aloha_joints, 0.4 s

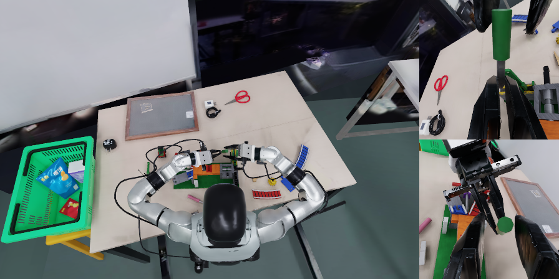R joints -57 -69 40 -16 61 10 38, 290 -16 251, 22 94 -26, 93 -13 34, 29. L joints -57 72 -52 -20 -47 5 -25, 309 15 211, 38 -88 -29, -84 -20 -50, 6. Camera -153 31 1095, 51 2 -86, -1 -100 -2
[-1.000, 1.259, -0.910, -0.348, -0.826, 0.093, -0.436, 0.08, -0.993, -1.208, 0.707, -0.287, 1.067, 0.172, 0.668, 0.35]

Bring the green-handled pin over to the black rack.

[-1.000, 1.259, -0.910, -0.348, -0.826, 0.093, -0.436, 0.00, -1.017, -1.174, 0.724, -0.272, 1.051, 0.195, 0.650, 0.36]
